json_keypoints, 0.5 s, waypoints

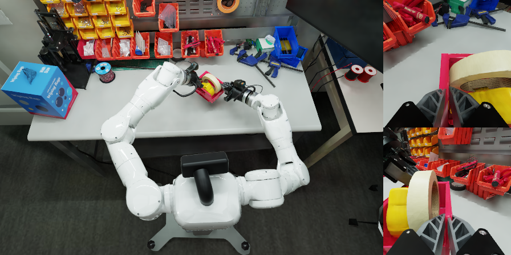R 583 -168 133, 73 63 -26, 65 -76 0, 2. L 626 -55 141, 44 -54 -72, -77 -64 1, 2. Camera -161 47 1132, 46 -3 -89, -10 -99 -2
{"right": {"points": [494.9, -242.6, 164.5, 575.8, -159.0, 133.1, 590.4, -176.1, 133.2]}, "left": {"points": [573.0, 9.4, 227.3, 617.2, -62.5, 141.2, 634.4, -48.2, 141.1]}}

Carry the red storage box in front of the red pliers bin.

{"right": {"points": [498.3, -289.7, 129.2, 580.5, -207.1, 99.0, 593.5, -222.3, 99.1]}, "left": {"points": [576.8, -37.2, 194.7, 621.4, -108.9, 108.8, 636.8, -96.2, 108.5]}}
